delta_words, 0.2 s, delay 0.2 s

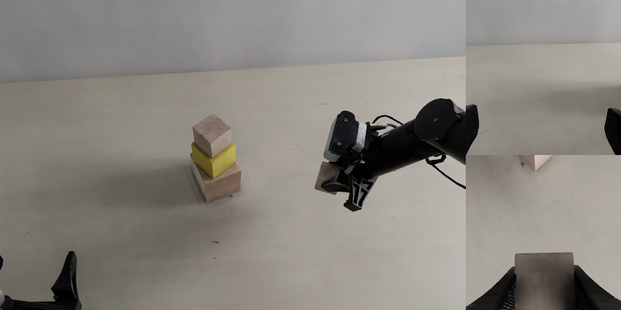R 177 572 332, -46 87 17, 34 -1 94, 39. L -284 523 160, -4 27 96, 100 3 3, 100. Camera 710, 0 84 55, 100 0 0

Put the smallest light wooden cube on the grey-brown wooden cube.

R left 71 up 82 away 20 tipnear 1 cw 13 close 11
